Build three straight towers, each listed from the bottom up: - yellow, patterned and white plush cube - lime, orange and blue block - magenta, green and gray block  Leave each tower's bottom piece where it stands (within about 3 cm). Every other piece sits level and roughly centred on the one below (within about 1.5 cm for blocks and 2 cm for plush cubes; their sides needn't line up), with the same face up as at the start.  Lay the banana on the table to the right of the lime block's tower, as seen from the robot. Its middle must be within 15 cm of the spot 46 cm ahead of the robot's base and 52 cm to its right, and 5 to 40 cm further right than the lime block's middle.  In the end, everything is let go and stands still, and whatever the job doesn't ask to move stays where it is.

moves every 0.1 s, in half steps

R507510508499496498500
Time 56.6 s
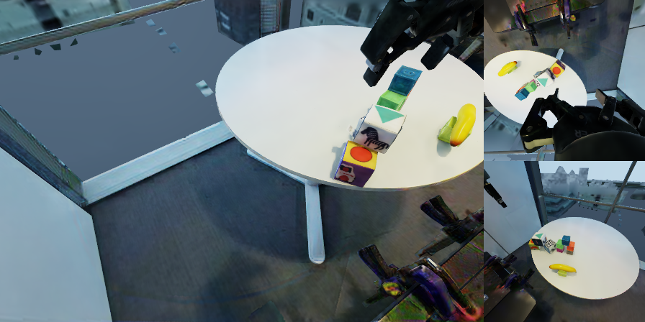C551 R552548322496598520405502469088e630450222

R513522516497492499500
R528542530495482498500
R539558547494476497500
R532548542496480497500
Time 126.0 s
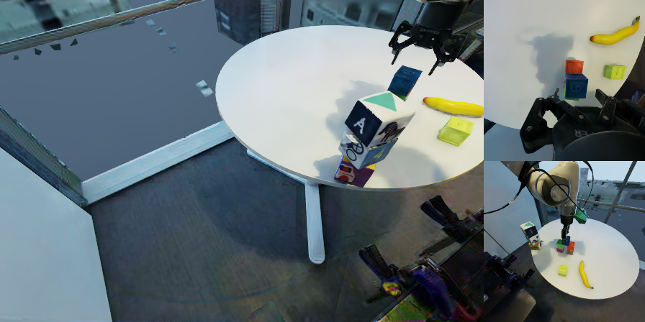C551 R611593396500600498575499434088e624467294

R504530498
R502528504
R501526506
R501526506
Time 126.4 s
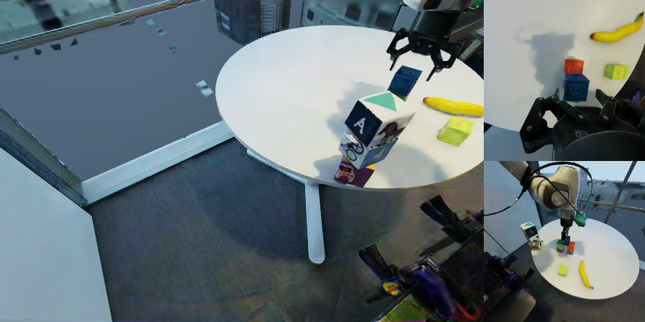C551 R611597395500600497575498434088e624469296

R501524506
R501524506
R501522506
R504516507
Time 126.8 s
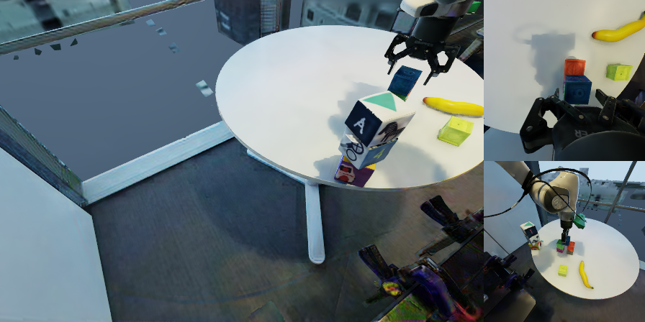C551 R611600395500600497575498434088e624470297

R504510507
R504506507
R504504507
R502502508
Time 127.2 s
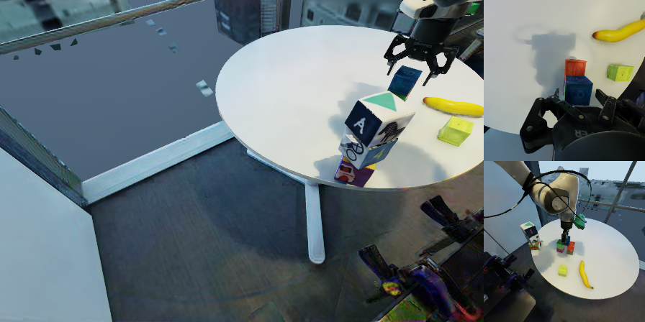C551 R611600395500600498575499434088e624470298

R502504504
R503504501
R504502498
R503502496
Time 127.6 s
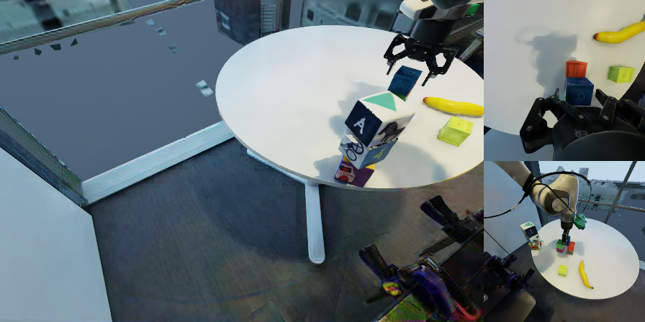C551 R611601396500600499575500434088e624470298

R502500495
R500498496
R498498496
R499496498
R499496498
R499496498
R499496498
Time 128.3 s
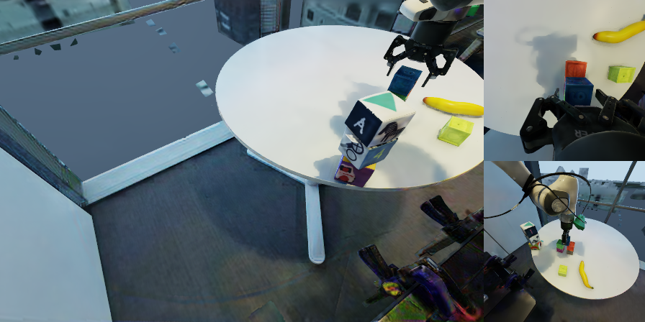C551 R611601396500600499575500434088e624470298

R499496498
R500496500
R502496499
R502496499
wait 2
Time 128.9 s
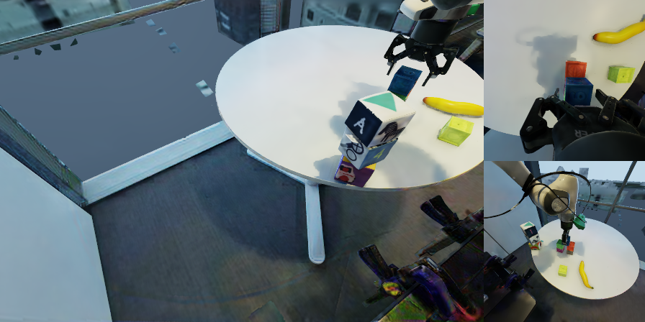C551 R611601396500600500575500434088e624470298

hold
hold
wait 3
R499500498498500501460
R500498500498500501460
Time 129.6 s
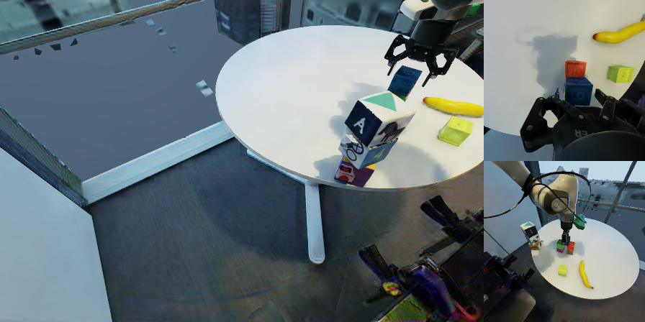C551 R611601396500600500575499434082e624470297

R499498498498500501460
R499498498498500501460
R499498498498500501460
R499498498498500501460
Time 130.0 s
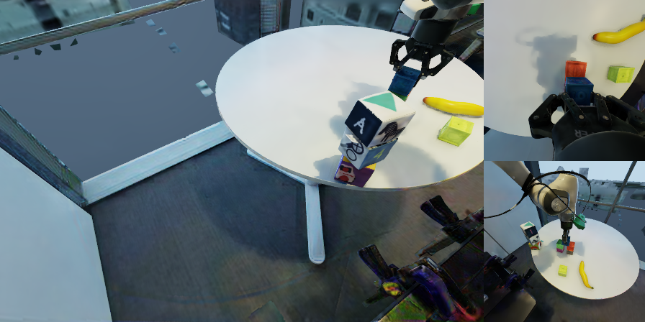C551 R611601396500600500575500434049e624470297

R498490496498500501460
R496480497498500501460
R482468483498500501460
R466458471500500500460
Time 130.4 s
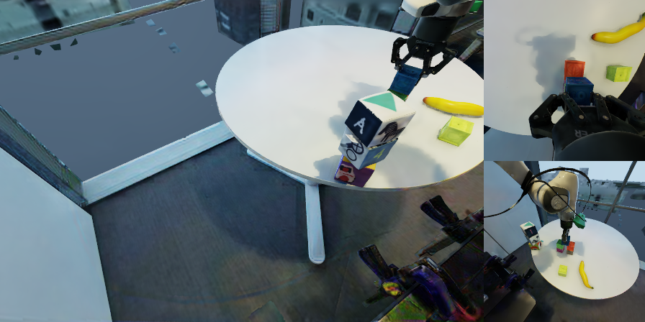C551 R611598395501600499575499434048e623469296

R460474465
R460490465
R470506469
R478514476
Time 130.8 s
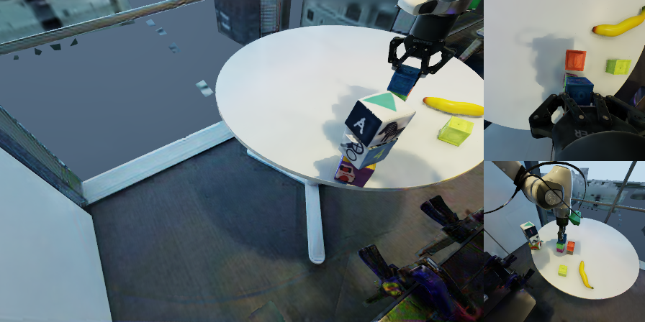C551 R606597390501600498576498435048e622466293

R483516484
R483512493
R486512499504504503490
R486514503505502502490
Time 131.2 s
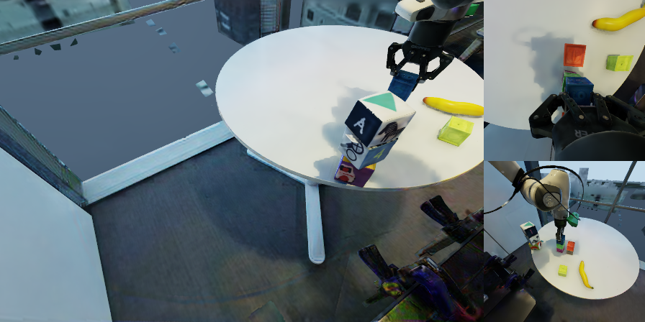C551 R605599388501600496576497435048e621466293

R488514507505502502490
R489512508505502502490
R490510510505502502490
R491508512505504502490
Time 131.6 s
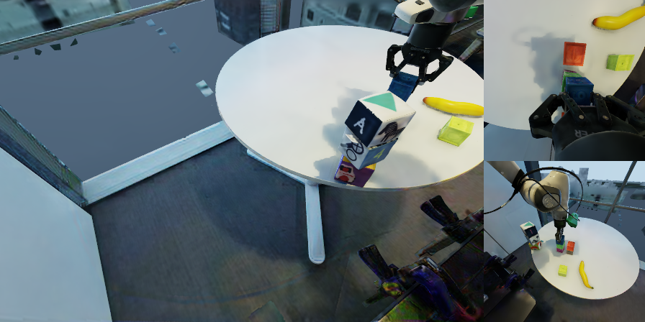C551 R605599387501600497576497435048e621466293

R491508512505504502490
R491508509
R495508507
R497506506
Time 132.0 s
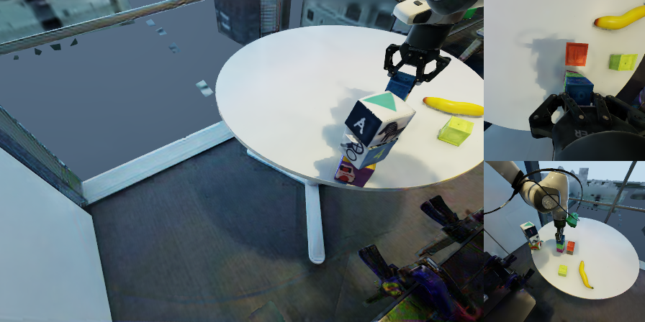C551 R604600388500600499575499434048e621466293

R500506504
R500504504
R500500504
R502498504
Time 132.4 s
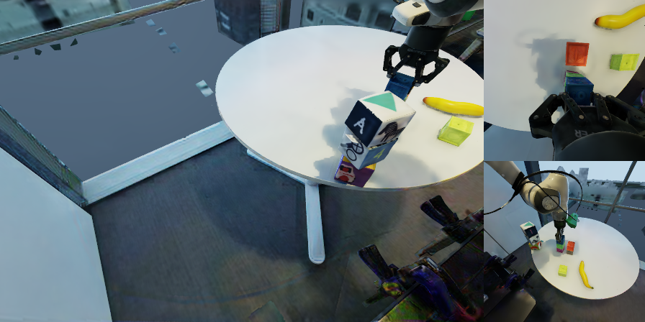C551 R604600388500600499575499434048e621467293

R502498504
hold
hold
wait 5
R502500499500498500540
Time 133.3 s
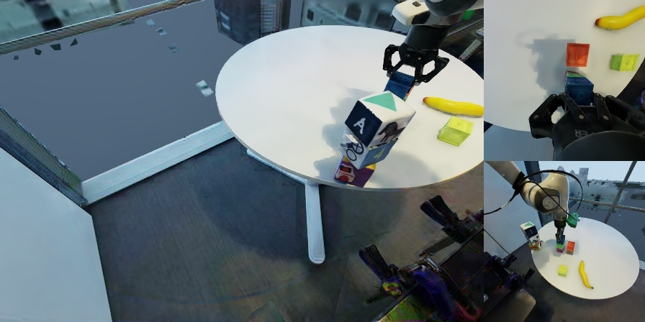C551 R604600389500600499575499434048e621467293

R502500499500498500540
R502498499500498500540
R502498499500498500533
R506500506498500501524
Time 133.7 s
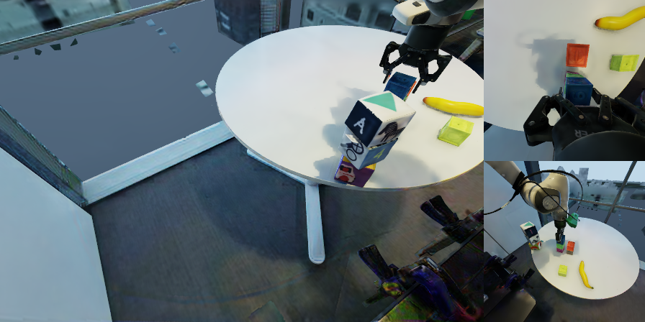C551 R604600389500600499575499434077e621467294

R510502510498500501516
R521508523498502501507
R530512531
R539518543
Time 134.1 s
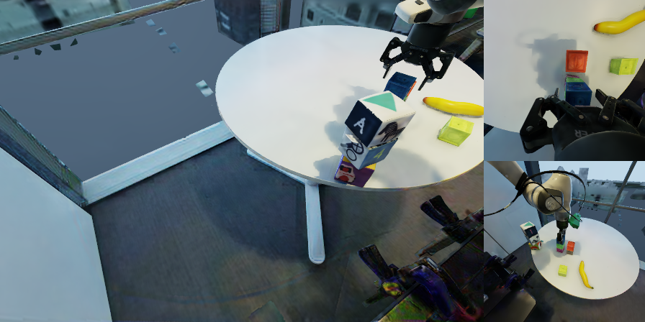C551 R607601392500600500574500433088e622468295

R541520546498502501500
R540520544
R529516532
R523514526
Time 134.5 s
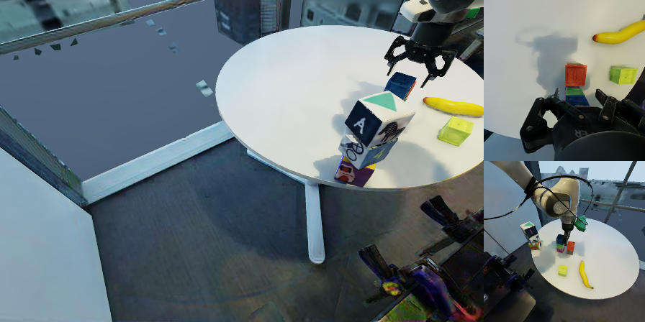C551 R613603398500600500573501431088e625472299

R517510523497500499500
R516508521
R517508518
R516508517
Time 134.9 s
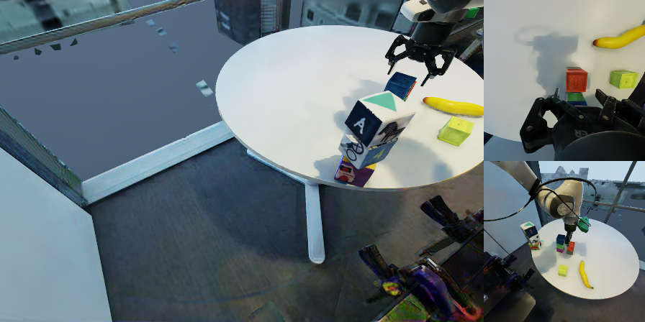C551 R615604401500600501572501431088e625474301

R517508514
R517506514
R512504509
R508504507
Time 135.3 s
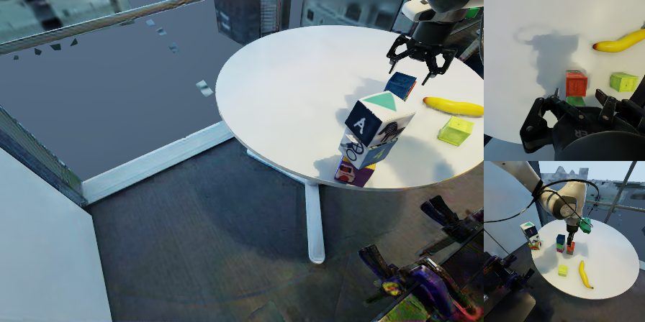C551 R617605403500600501572501430088e626476303

R506504503
R503502501
R504502498
R504502498
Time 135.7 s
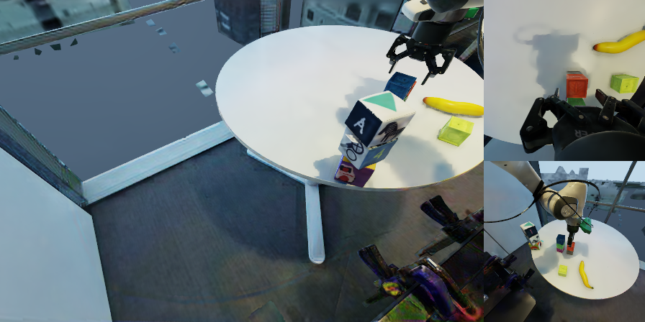C551 R617605404500600500572500431088e626476303

R503500496
hold
hold
hold
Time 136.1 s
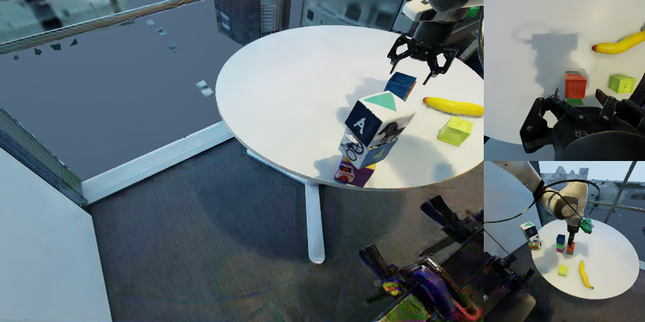C551 R618605404500600499573499431088e626476303

hold
R496502500
hold
hold
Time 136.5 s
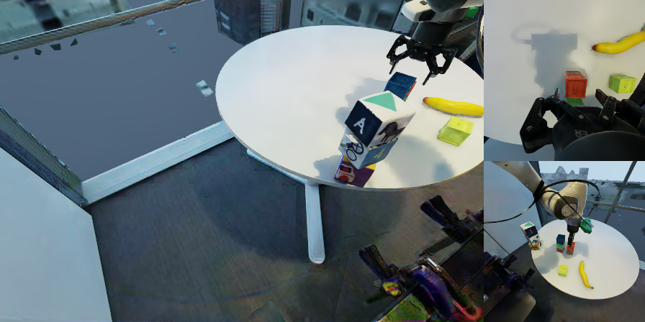C551 R618605404500600499573499432088e625476303

R500514500
R502524499
R502526499
R501528502
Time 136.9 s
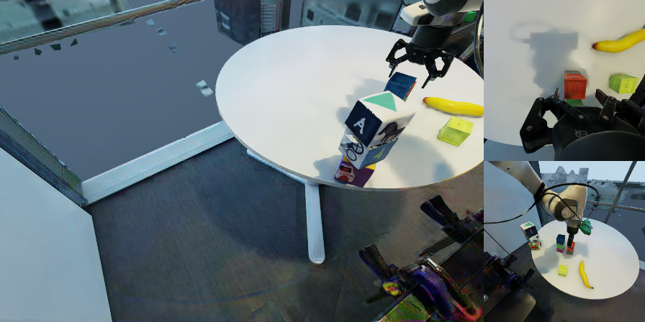C551 R618608402500600498573498431088e625477304

R500526504
R499524507
R499524510
R499524510
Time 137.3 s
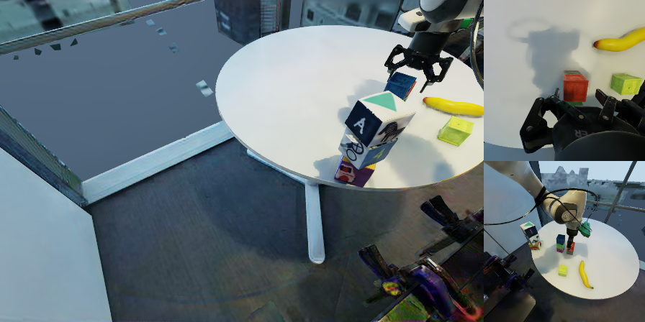C551 R618611402500600497573498431088e626479306

R499522512
R499520512
R499514512
R499510510
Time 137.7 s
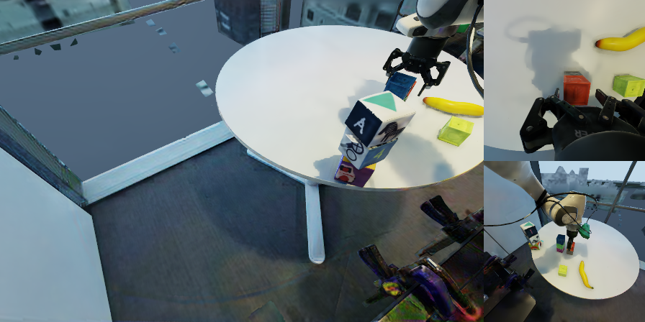C551 R618614402500600497573498431088e626480307

R499504510
R499502510
R500502509
R500502509
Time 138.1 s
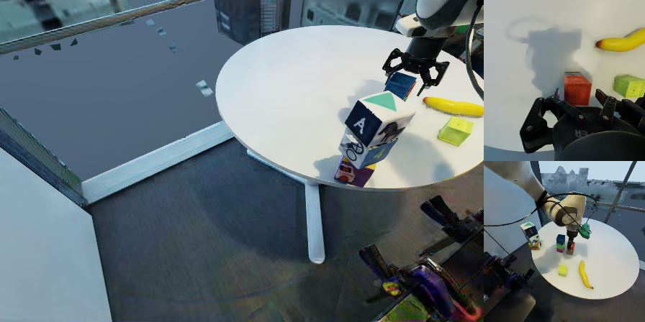C551 R618614403500600498573498431088e625481307

R501502506
hold
hold
hold
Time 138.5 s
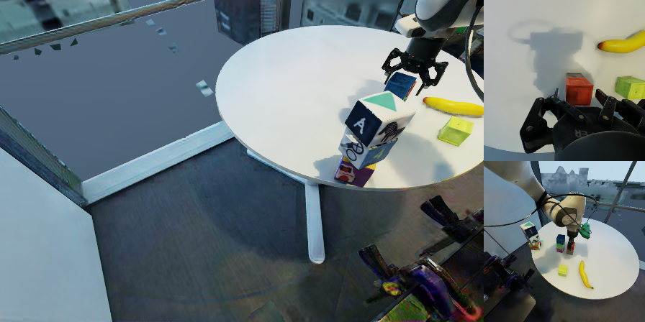C551 R618614404500600499573500431088e625481307

R500500496
R500500496
R500500496
R500498496
R501498497
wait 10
R499496498498502501460
R501498497498502501460
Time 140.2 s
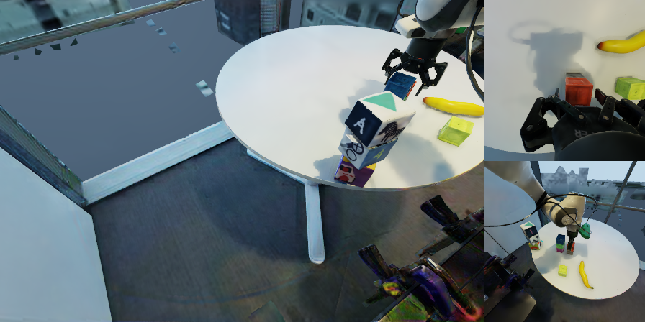C551 R618614404500600499573500431081e625481307

R500498496498502501460
R500500496498502501460
R500500496498502501460
R499498498498502501460
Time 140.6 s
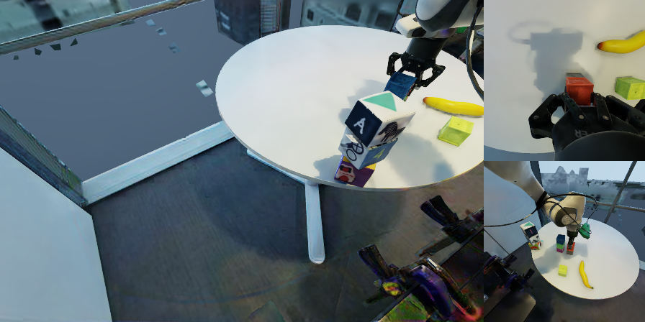C551 R618614404500600500573500431049e626481307

R500488496498502501460
R502480495498502501460
R516470480498502501460
R528462464498502501460
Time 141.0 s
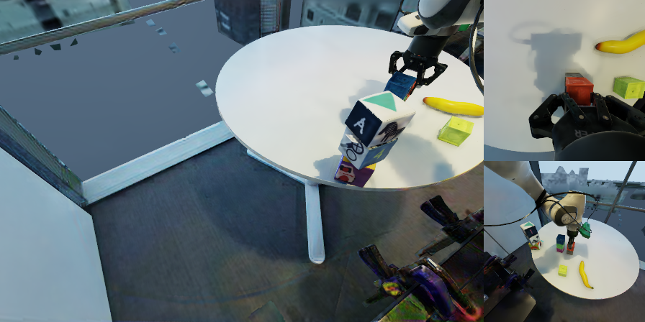C551 R619612403500600500572500431048e626479306

R547466443
R558470430
R563480423
R563486423
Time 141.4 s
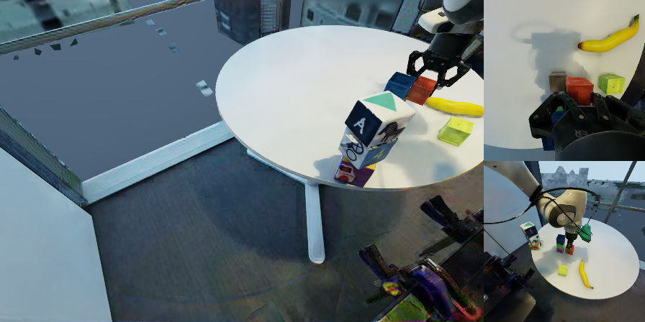C551 R628609394501600497571497430048e629473300

R561490424
R560492427
R560490429
R559490432
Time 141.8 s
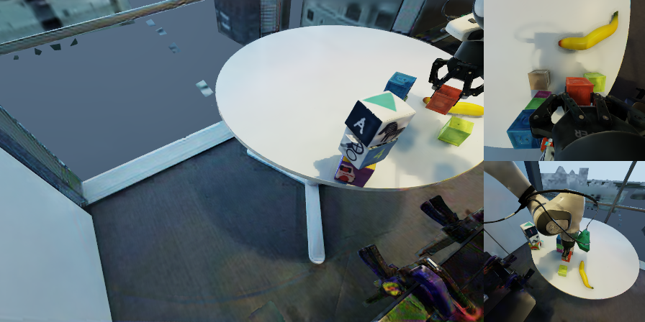C551 R638609382501600497571497430048e632468294

R541490453505496502490
R537492460505496502490
R532496467505496502490
R531498470
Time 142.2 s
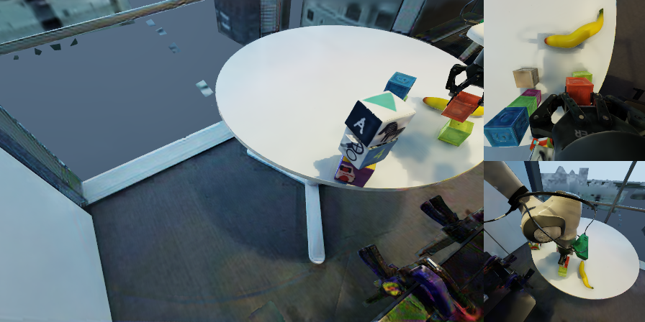C551 R644609374501600497572497430048e634465290

R527498479
R522504486
R516510496
R512512501
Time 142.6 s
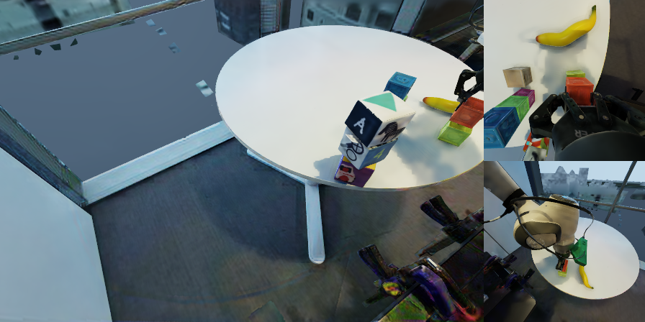C551 R647610370501600497572497431048e635464289

R511514503
R510516506
R511518508
R510516510
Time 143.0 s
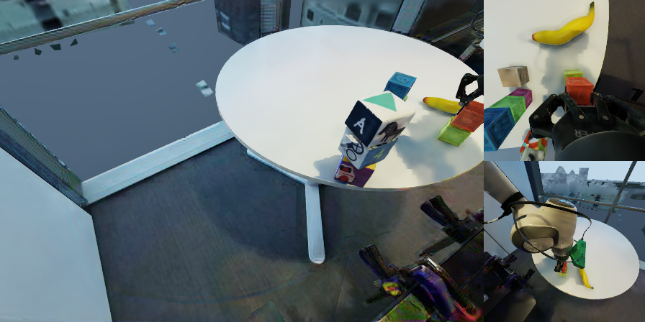C551 R648612368500600497572497431048e635464288

R509516513
R507516517
R506514520
R504514520
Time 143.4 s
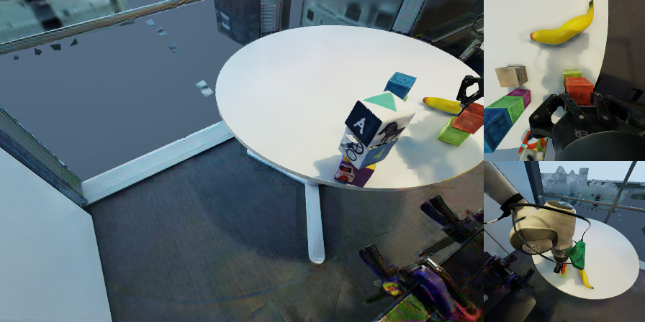C551 R648612367500600497572498431048e636464289

R504512520
R504512520
R506510520
R506510520
R505510518
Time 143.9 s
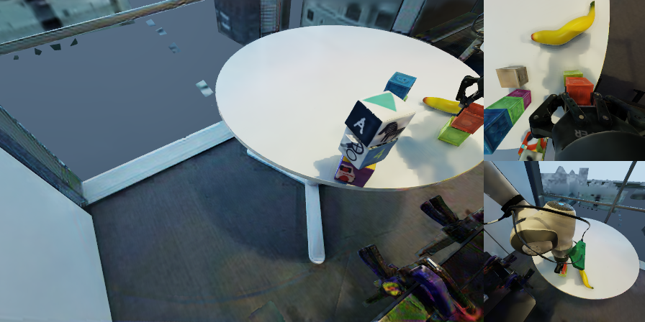C551 R648613368500600498572499431048e636464289

R504508516
R502504512
R501502511
R501500506
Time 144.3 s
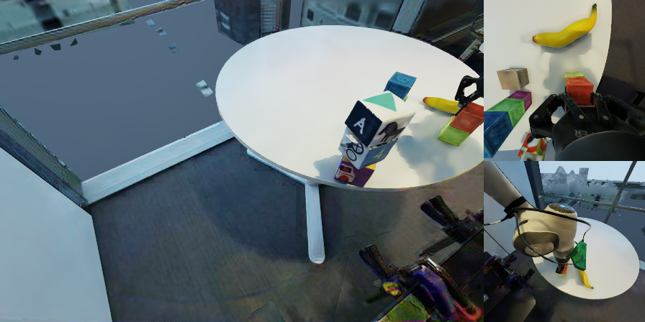C551 R649614370500600499573499431048e636465290

hold
hold
hold
hold
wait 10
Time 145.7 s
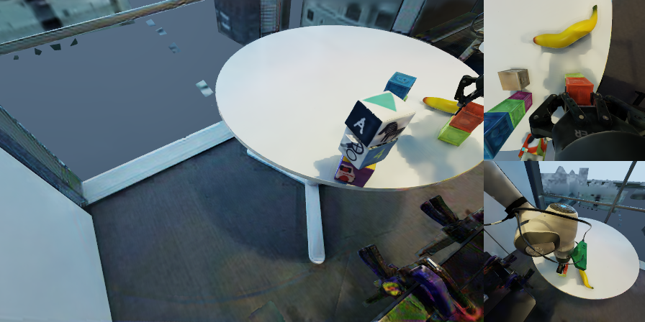C551 R649614370500600499573500431048e636465291

R498498496498502501540
R498498496500502500540
R499498498500500500540
R499496498500500500533
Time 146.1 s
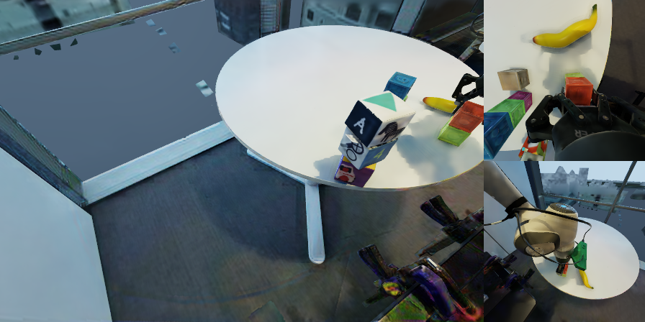C551 R649614370500600499572499431068e636465291

R499488498500500500524
R499478498500500500516
R500460500500500500507
R498442501
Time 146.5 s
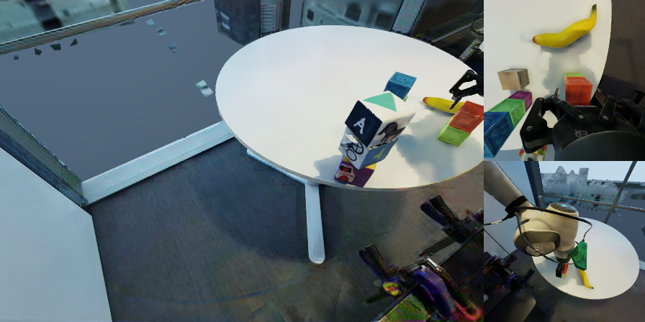C551 R649613370500600498572499431088e636465290

R485414506
R471394509
R448402517
R428416523
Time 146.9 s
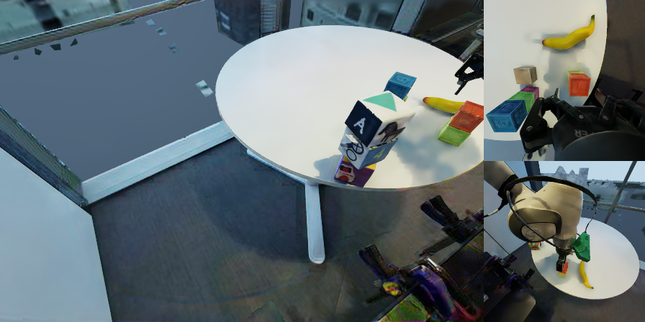C551 R645601373499600498573499432088e634461284

R414442526502498499500
R407462530
R408476531
R412480534
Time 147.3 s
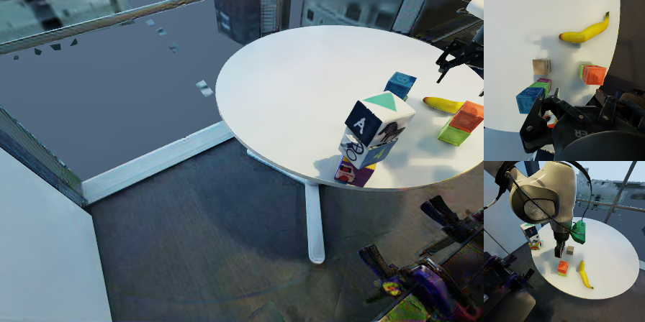C551 R631595377499600499575500433088e629459283

R414482539499500498500
R416486543
R419490544
R427494542
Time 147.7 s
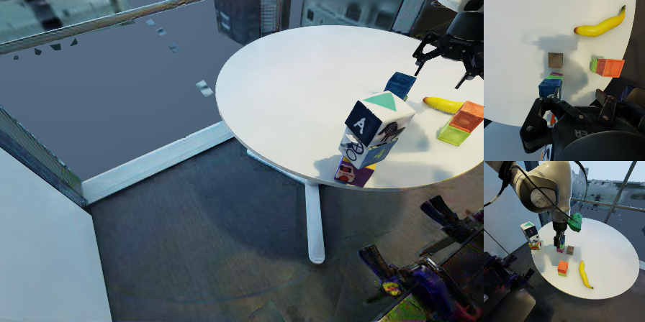C551 R618593381498600498575500434088e626460284

R442498536
R454498534500500496500
R465498528
R471498527
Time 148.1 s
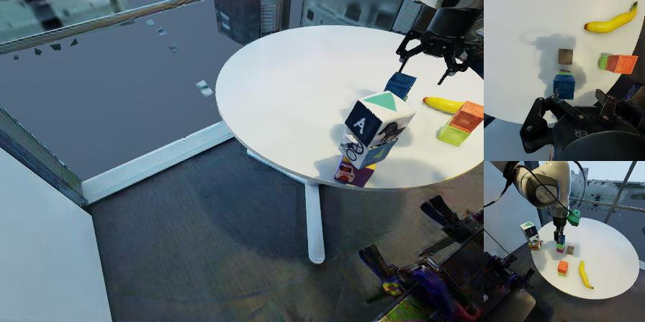C551 R611592384498600498576500435088e624461287

R476498522
R479500520
R483500518
R486500517
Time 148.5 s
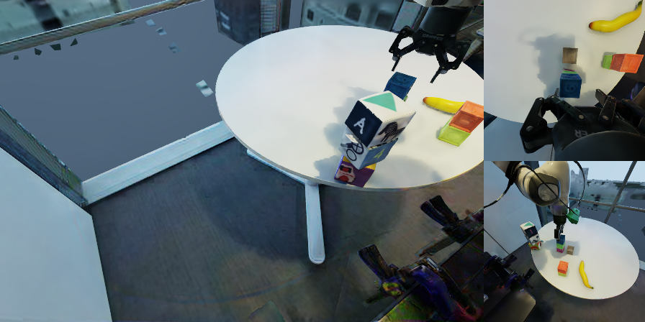C551 R607592386498600498576500435088e623462288

R486500517
R483498516
R487498514
R491500512
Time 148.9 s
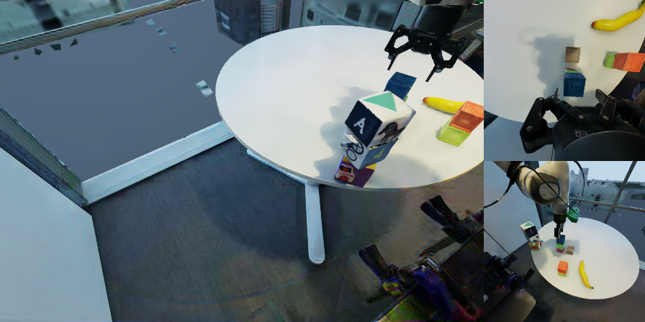C551 R604591387498600498576500435088e623463289

R497500511
R500502509
R502502508
R502500508
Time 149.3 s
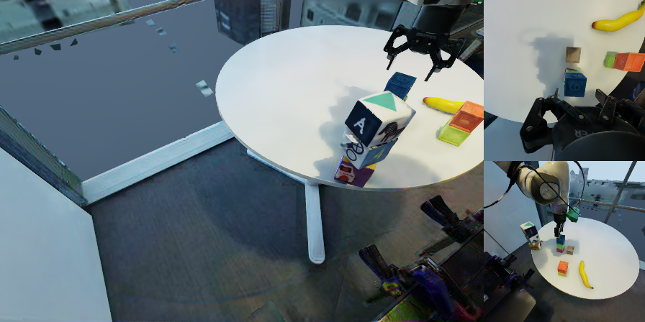C551 R604591388499600498576499435088e622463289

R501500506
R498500505
hold
hold
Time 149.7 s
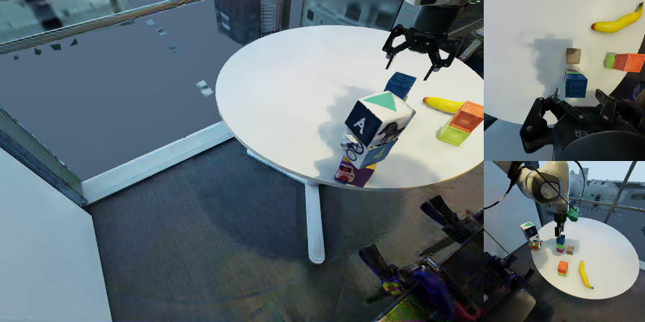C551 R604591389500600498575499434088e622464290

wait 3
R500514500
R498526501
R498526501
R497530504
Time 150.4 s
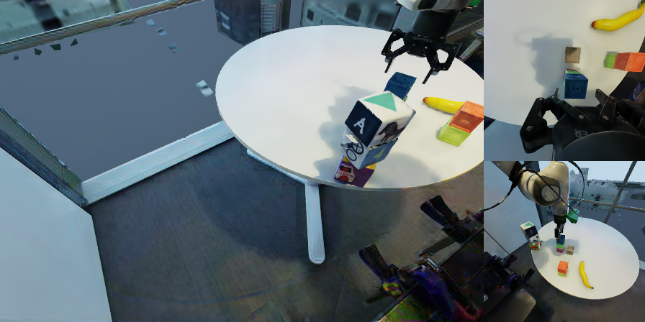C551 R604594388501600497575497434088e622465291

R497528506
R498526508
R499524510505500502500
R499524510507500501500
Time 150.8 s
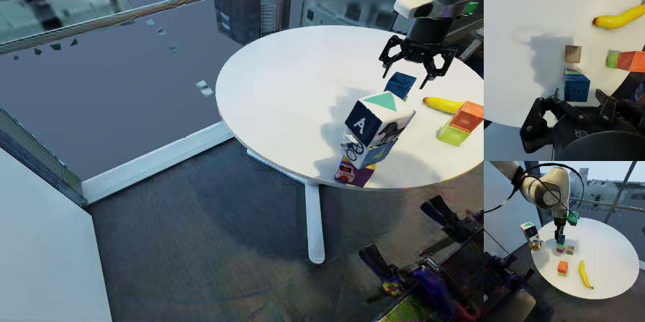C551 R604597388500600496575497434088e622466293

R499522510507502501500
R499522510507502501500
R499516507
R499510507
